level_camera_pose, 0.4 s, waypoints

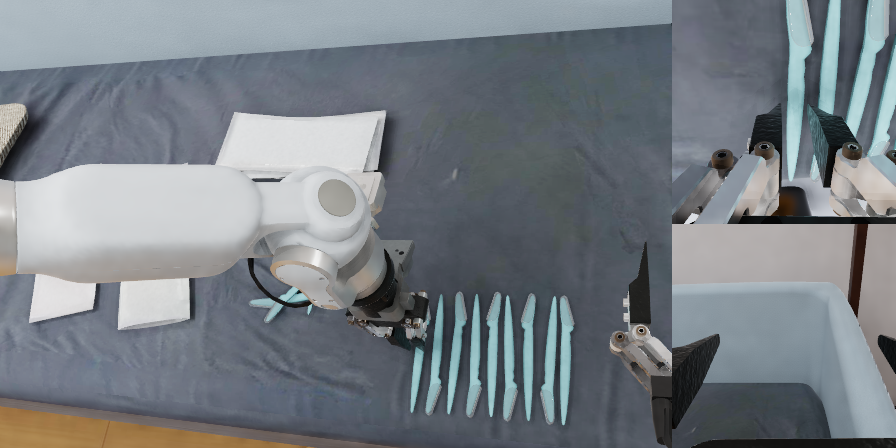R 111 485 208, 14 -3 99, 99 3 -14, 97. L -169 839 279, 8 99 -11, 98 -10 -18, 17. Camera 858, -27 84 46, 95 30 0
R528621302514497599599503486097 L458710320508599489598490482017

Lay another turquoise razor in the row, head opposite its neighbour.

L448696330506600493598493482017
